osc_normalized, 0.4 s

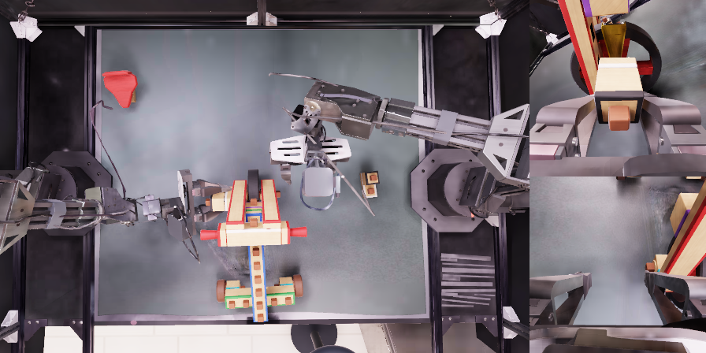R 23 -89 138, -57 2 -82, -3 100 4, 52. L -11 80 64, 14 -93 -34, -90 2 -43, 31. Camera 0 -1 846, 4 -1 -100, -1 -100 1

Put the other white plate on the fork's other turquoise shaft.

[-0.065, -0.298, -0.126, 0.019, -0.403, 0.025, -0.99, 0.000, 0.000, 0.000, 0.000, 0.000, 0.000, 1.00]
